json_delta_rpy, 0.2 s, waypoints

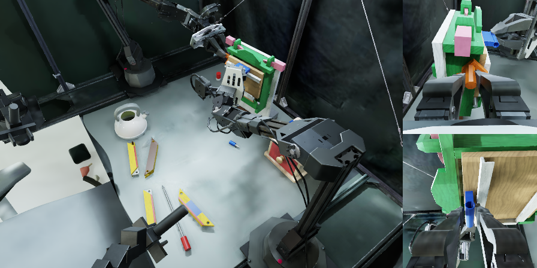R 183 -10 276, 79 62 -6, -5 -2 -100, 12. L 215 121 265, 13 -96 -25, -98 -16 8, 11. Camera -311 -529 794, 35 55 -76, 84 -55 -1

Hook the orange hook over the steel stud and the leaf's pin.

{"right": {"position": {"x": 4.6, "y": -1.5, "z": -2.2}, "rotation": {"roll": -0.2, "pitch": -0.1, "yaw": -0.8}, "grip": 0.00}, "left": {"position": {"x": -6.1, "y": -1.3, "z": -8.6}, "rotation": {"roll": 2.3, "pitch": -10.0, "yaw": 0.3}, "grip": 0.00}}
